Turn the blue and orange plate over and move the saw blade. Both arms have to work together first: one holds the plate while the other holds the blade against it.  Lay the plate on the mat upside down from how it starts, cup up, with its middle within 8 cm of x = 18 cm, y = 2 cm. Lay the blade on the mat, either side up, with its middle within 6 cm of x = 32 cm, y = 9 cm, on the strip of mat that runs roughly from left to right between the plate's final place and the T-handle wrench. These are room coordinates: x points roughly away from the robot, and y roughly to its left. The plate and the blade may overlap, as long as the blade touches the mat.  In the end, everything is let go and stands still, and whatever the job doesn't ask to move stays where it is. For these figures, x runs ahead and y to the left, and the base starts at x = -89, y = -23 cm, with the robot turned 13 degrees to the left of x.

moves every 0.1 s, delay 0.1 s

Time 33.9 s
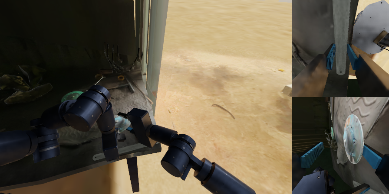C541 R472629353425534557527594480063e577617259 L467643322499600500528500404025e410603325 E514541

R500500500499500500460 L500500500500500500476
R500500500499500500462 L500500500500500500476
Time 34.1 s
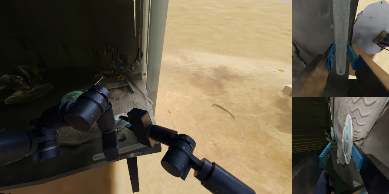C541 R472629353425534557528594479028e577617259 L467643322499600500528500404025e410603325 E514541

R500499500500500500483
hold
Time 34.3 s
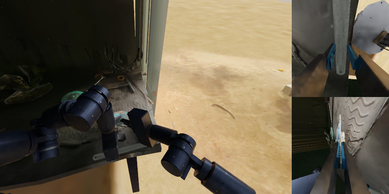C541 R472630354425535556528594479003e577617260 L467643322499600500528500404025e410603325 E514541

hold
hold
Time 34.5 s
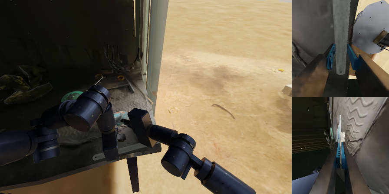C541 R472630354425535556528594479003e577617260 L467643322499600500528500404025e410603325 E514541

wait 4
R501498500
R501496501 L501500501
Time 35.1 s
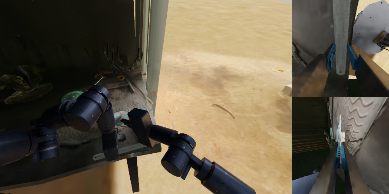C541 R472630354425535556528594479003e577617260 L467643322499600500528500404025e410603325 E514541

R501493502
R502490504
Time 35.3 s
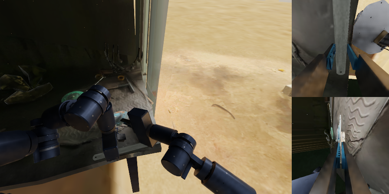C541 R472629354425535556528594479003e577616260 L467643322499600500527500404025e410603325 E514541

R504492510501500502498e511491511 L499495500
R507494515503500503498e514490513 L498491499
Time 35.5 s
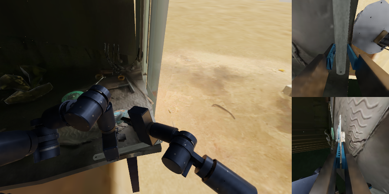C541 R472626355425534556527594479003e578615262 L467643322499600500527500404025e410602325 E514541

R510494520504500504498 L487492494
R510493523504500505498 L477492489
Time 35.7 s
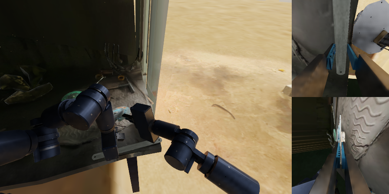C541 R474625359424531557524595481003e581613264 L466642322499600500528500404025e410602325 E514541

R509493521503501504498 L464488492500502500490
R509495519502501503498 L457484496
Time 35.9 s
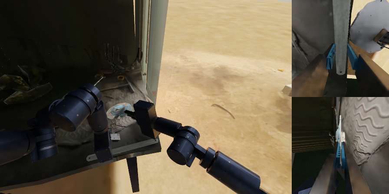C541 R476624363423527558521596483003e582611267 L460639319499600500527500404025e406602326 E514541

R507496515502500502498 L458478512500502500490e453471511
R506495512502500502498 L460473525e447458513
